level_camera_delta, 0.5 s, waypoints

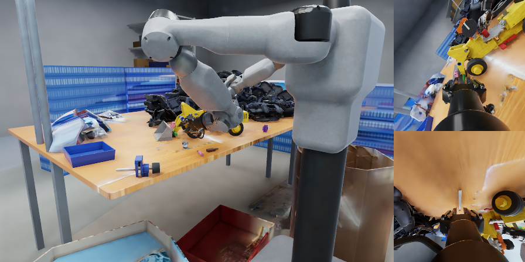R 36 268 1352, -63 66 -41, 53 -1 -85, 25. L -69 241 1078, -59 32 74, 63 75 18, 29. Camera 295, 0 23 97, 100 0 0

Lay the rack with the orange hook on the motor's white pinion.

R490512494500500500501 L500500500500500500501
